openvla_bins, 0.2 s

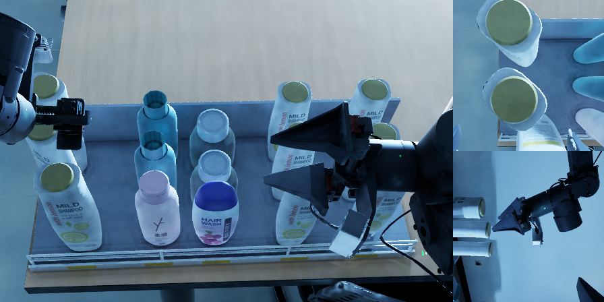R 60 10 640, -100 -4 -3, 4 -51 -86, 85. L -245 -27 726, -4 9 100, 100 3 4, 77. Camera 872, 4 -52 -85

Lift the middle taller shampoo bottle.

128 128 128 128 128 128 254 125 125 130 125 129 128 233
